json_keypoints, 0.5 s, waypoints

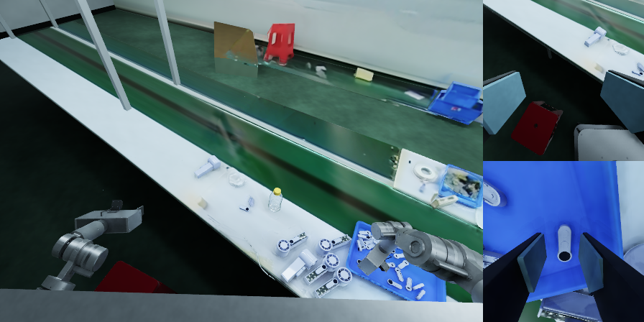R 391 -475 33, -1 0 -100, -63 78 1, 36. L 468 404 259, 72 1 -70, 4 -100 2, 82. Base. Camera 71 -1 962, 67 2 -74, 3 -100 0
{"right": {"points": [391.5, -475.3, 152.6, 408.2, -496.4, 32.4, 373.2, -453.4, 32.8]}, "left": {"points": [381.8, 402.9, 342.5, 469.7, 353.4, 259.9, 465.7, 455.3, 257.4]}, "base": [0.0, 0.0, 0.000]}

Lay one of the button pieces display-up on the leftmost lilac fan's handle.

{"right": {"points": [389.0, -474.5, 139.2, 405.4, -495.4, 19.0, 370.8, -452.9, 19.4]}, "left": {"points": [382.0, 402.9, 341.1, 469.8, 353.4, 258.4, 465.8, 455.2, 256.0]}, "base": [-0.2, 0.0, 0.000]}
